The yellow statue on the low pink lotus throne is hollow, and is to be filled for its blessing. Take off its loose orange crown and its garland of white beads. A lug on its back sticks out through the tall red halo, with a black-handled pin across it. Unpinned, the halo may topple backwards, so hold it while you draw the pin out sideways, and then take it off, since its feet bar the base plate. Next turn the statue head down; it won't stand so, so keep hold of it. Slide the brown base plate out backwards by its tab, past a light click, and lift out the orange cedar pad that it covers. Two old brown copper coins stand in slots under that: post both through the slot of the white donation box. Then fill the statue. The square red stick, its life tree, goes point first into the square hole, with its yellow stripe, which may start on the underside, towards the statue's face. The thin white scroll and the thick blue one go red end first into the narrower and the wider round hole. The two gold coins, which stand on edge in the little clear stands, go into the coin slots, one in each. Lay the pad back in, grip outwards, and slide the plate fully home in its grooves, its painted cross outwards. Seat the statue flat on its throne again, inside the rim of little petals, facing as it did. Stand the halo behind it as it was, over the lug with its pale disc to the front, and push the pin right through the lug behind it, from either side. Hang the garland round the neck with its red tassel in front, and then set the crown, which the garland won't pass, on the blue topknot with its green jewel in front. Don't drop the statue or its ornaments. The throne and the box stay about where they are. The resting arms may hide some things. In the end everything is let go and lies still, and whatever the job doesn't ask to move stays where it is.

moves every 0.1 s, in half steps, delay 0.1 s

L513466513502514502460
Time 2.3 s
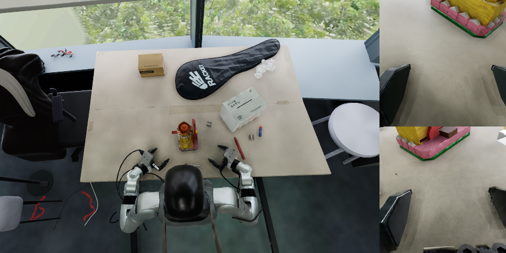C570 R526756308423533555561513578082e559728238 L464754306566536566574485434082e434732233

L527432525506528506460
L536408530506538508466
L537408528504540508485
L535410526502540506495
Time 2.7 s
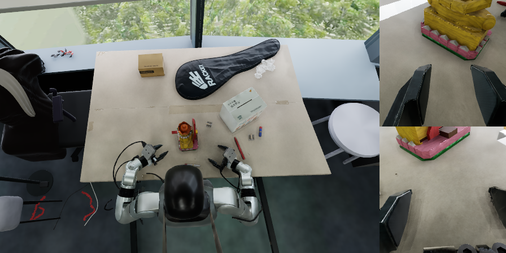C570 R526756308423533555561513578082e559728238 L470740313577536553559492420035e429729245

L533410526502538506500
L533414528500536506500
L530416530500536508500
L530418530498536508500
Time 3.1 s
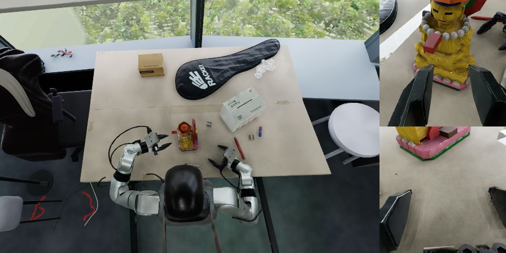C570 R526756308423533555561513578082e559728238 L477722318586537534537499407035e425721264

L528416532500536508500
L526416533500536508500
L524416537501536510500
L510450529500520508500
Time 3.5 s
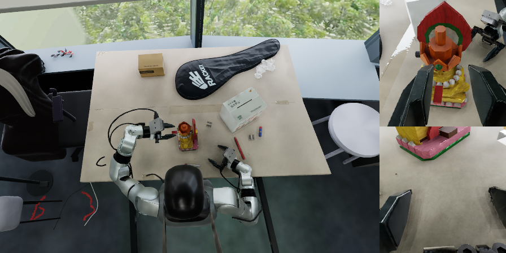C570 R526756308423533555561513578082e559728238 L484705323591541512512503401035e427710280

L499482518498506504500
L492500508
L496492508
L496490508
